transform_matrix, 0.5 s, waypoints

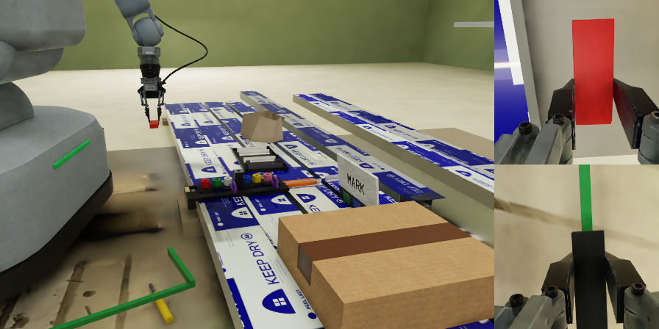R -4 -399 81, 22 13 -97, 50 -87 0, 22. L 68 554 142, 4 -20 -98, -98 -20 0, 28. Camera 379 -722 448, 1 94 -34, 100 -1 0
right matrix: 0.838 0.498 0.223 -0.004 0.481 -0.867 0.126 -0.399 0.256 0.001 -0.967 0.081; gripper: 0.022
left matrix: 0.193 -0.981 0.035 0.068 -0.960 -0.196 -0.201 0.554 0.204 0.005 -0.979 0.142; gripper: 0.028

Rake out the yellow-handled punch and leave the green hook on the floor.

right matrix: 0.837 0.500 0.225 -0.003 0.482 -0.866 0.130 -0.401 0.260 0.000 -0.966 0.081; gripper: 0.000
left matrix: 0.193 -0.981 0.034 0.068 -0.960 -0.196 -0.202 0.554 0.204 0.006 -0.979 0.142; gripper: 0.015
